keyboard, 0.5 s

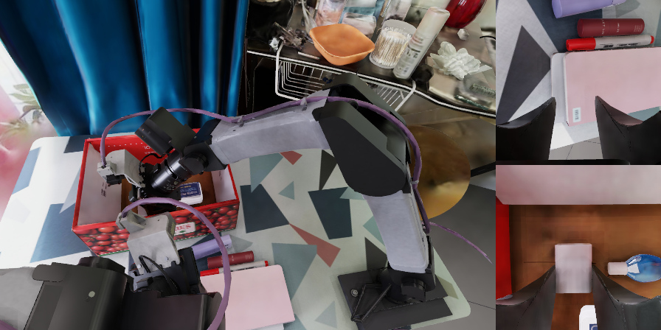R -163 538 295, -67 72 -19, -26 1 97, 33. L -48 490 109, 20 80 57, 92 -35 17, 40. Camera 569, 8 78 63, 100 -10 0

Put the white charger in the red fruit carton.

R> f1 x33 L> x1
